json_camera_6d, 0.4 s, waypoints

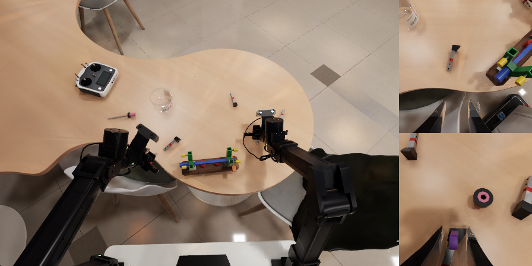R 264 -21 969, -1 -33 94, 100 -2 0, 27. L -167 69 768, 38 -5 92, 80 53 -30, 27. Camera 877, -1 -48 -88
{"right": {"position": [0.264, -0.021, 0.969], "rotation": [-0.019, -0.942, -0.335, 1.000, -0.022, 0.004], "gripper": 0.027}, "left": {"position": [-0.167, 0.069, 0.768], "rotation": [0.473, -0.847, -0.243, 0.795, 0.529, -0.297], "gripper": 0.027}}

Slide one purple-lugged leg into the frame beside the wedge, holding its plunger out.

{"right": {"position": [0.263, -0.022, 0.969], "rotation": [-0.025, -0.942, -0.335, 1.000, -0.029, 0.009], "gripper": 0.000}, "left": {"position": [-0.167, 0.069, 0.768], "rotation": [0.472, -0.847, -0.243, 0.796, 0.528, -0.296], "gripper": 0.028}}
